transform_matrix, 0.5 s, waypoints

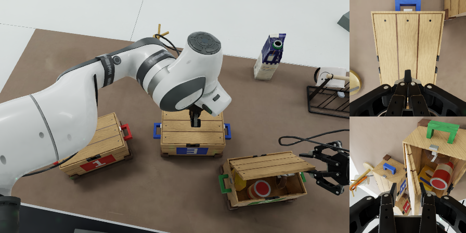R 404 -322 209, 26 63 -74, -84 -23 -49, 40. L 500 9 175, 0 0 -100, -99 -17 0, 0. Camera 147 0 880, 44 9 -89, 19 -98 -1
right matrix: 0.479 -0.839 0.258 0.404 -0.744 -0.232 0.627 -0.322 -0.466 -0.492 -0.735 0.209; gripper: 0.040
left matrix: 0.171 -0.985 -0.002 0.500 -0.985 -0.171 -0.001 0.009 0.000 0.002 -1.000 0.175; gripper: 0.000

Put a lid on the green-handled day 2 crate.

right matrix: 0.487 -0.835 0.255 0.356 -0.738 -0.237 0.632 -0.335 -0.468 -0.496 -0.731 0.150
left matrix: 0.171 -0.985 -0.002 0.500 -0.985 -0.171 0.000 0.009 0.000 0.002 -1.000 0.175
